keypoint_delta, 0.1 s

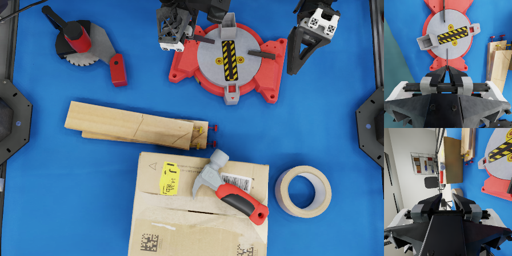R 202 607 261, -39 34 -86, 8 94 34, 30. L 0 689 373, 30 95 -6, -22 1 -98, 3. Camera 784, 1 97 23, 100 -1 0

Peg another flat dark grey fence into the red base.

R500500500500496498501504501 L501506508502500503500500494
